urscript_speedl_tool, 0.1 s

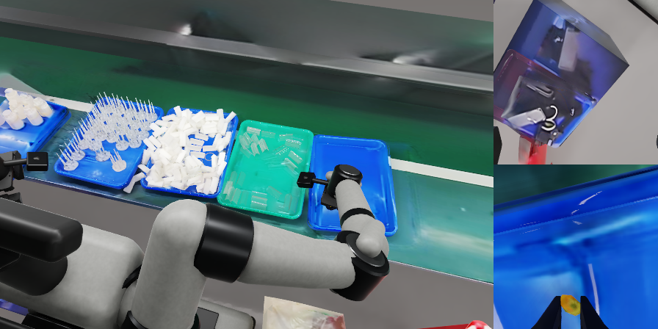R 246 909 457, 0 100 -1, 37 1 93, 11. L -555 745 411, 1 100 0, 33 0 -95, 89. Camera 932, 0 83 55, 100 0 0

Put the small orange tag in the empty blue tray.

speedl(in_tool([0.000, 0.000, 0.000, 0.00, 0.00, 0.00]), a=5) # right
rq_move(254) # right
speedl(in_tool([0.000, 0.000, 0.000, 0.00, 0.00, 0.00]), a=5) # left
rq_move(3) # left
